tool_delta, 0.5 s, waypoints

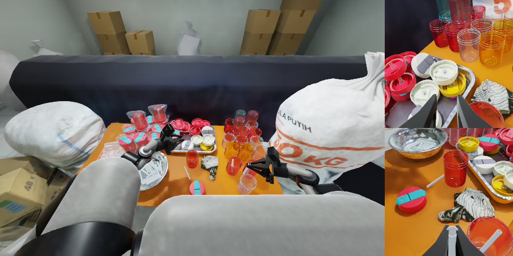R 244 517 290, -85 37 37, 40 2 92, 6. L -61 488 424, 79 29 54, 51 17 -84, 18. Base. Camera 721, -1 70 72, 100 1 0

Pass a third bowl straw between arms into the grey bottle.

R485486480499496499494 L500500500501499500501 B500500500
